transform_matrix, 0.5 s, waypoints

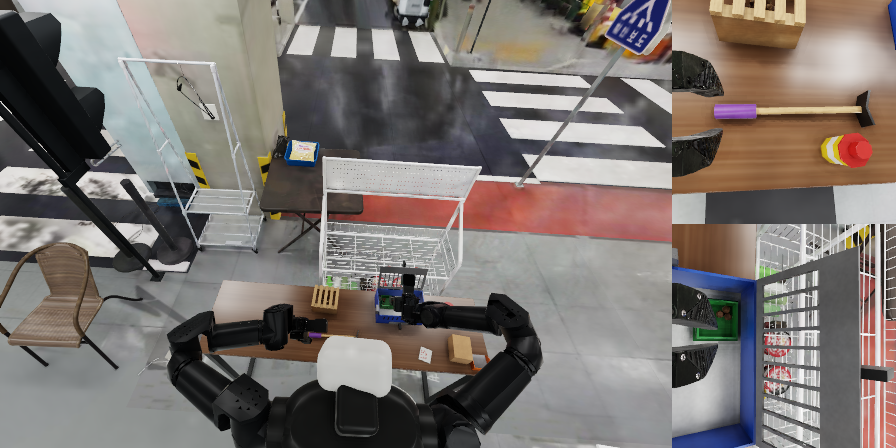R 503 -231 139, 56 1 -83, 0 -100 -1, 15. L 347 140 88, 19 -26 -95, -98 0 -20, 33. Camera -51 58 1303, 64 0 -77, 4 -100 3
right matrix: 0.831 0.003 0.556 0.503 0.000 -1.000 0.006 -0.231 0.556 -0.005 -0.831 0.139; gripper: 0.015
left matrix: -0.056 -0.979 0.195 0.347 -0.966 0.004 -0.259 0.140 0.253 -0.203 -0.946 0.088; gripper: 0.033

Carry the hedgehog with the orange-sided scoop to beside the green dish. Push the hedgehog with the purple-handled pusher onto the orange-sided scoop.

right matrix: 0.831 -0.001 0.556 0.492 -0.004 -1.000 0.004 -0.234 0.556 -0.006 -0.831 0.165; gripper: 0.019
left matrix: -0.055 -0.979 0.194 0.347 -0.966 0.004 -0.257 0.140 0.251 -0.202 -0.947 0.088; gripper: 0.034
